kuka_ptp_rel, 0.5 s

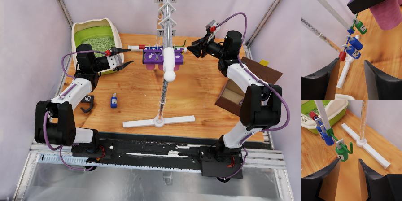R joints 5 95 65 20 -47 -8, 458 -138 257, 59 80 -11, 80 -60 1, 31. L joints -3 75 42 31 62 38, 354 147 275, 42 -91 -1, -73 -33 -60, 44. Camera -193 27 921, 46 2 -89, 6 -100 1

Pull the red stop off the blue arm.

R: PTP_REL {A1 0.02, A2 0.02, A3 0.05, A4 0.22, A5 -0.01, A6 -0.09}
R: GRIP(29.6)
L: PTP_REL {A1 -8.92, A2 15.12, A3 -4.02, A4 20.26, A5 -23.04, A6 30.65}
L: GRIP(43.8)
